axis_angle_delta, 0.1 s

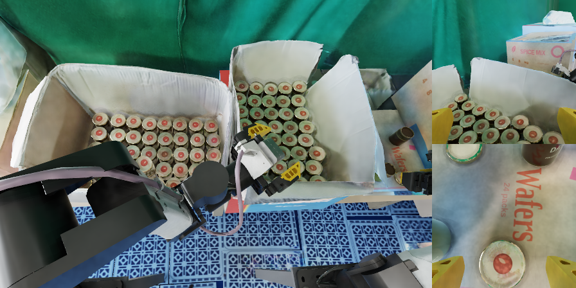R 276 -653 205, 64 7 -77, 10 -100 -1, 62. L 258 -148 461, 52 -85 5, -85 -52 -6, 84. Camera 53 5 888, 46 -5 -89, -5 -100 3

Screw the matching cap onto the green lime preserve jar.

right position: -0.1 0.3 -1.8; rotation: 0.82 0.58 0.04 0.7; gripper: 6.1
left position: 0.0 0.0 0.0; rotation: -0.55 0.14 0.82 0.1; gripper: 8.3
